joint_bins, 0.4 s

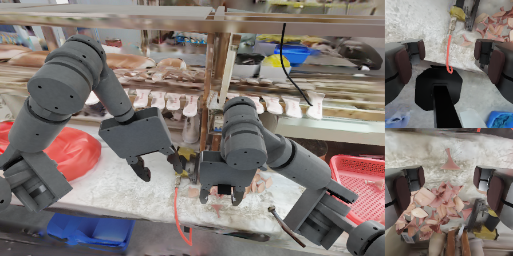R joints 160 -104 31 91 55 -125 89, 449 -104 68, 17 -2 -99, 11 99 0, 101. L joints -151 -94 144 -112 -54 122 -97, 484 103 183, 21 -19 -96, 10 -97 21, 102. Torso joints 169. Base. Camera 56 3 701, 80 0 -60, 0 -100 1

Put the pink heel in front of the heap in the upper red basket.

128 127 126 126 126 130 127 189 128 128 128 128 128 128 128 255 128 128 128 128
